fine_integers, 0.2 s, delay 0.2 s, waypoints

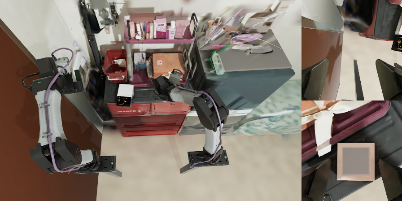R 414 -136 39, 70 -39 -60, -51 -86 -3, 87. L 327 380 234, 63 6 -78, 9 -100 0, 86. Camera -122 24 923, 47 -3 -88, -5 -100 1
41418,-13603,3881,25419,-7154,12842,8700,32679,37997,23396,-29279,-1375,-10348,8559

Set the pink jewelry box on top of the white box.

41203,-13639,2580,25444,-7072,12629,8700,32688,38016,23355,-29358,-1356,-10307,8658
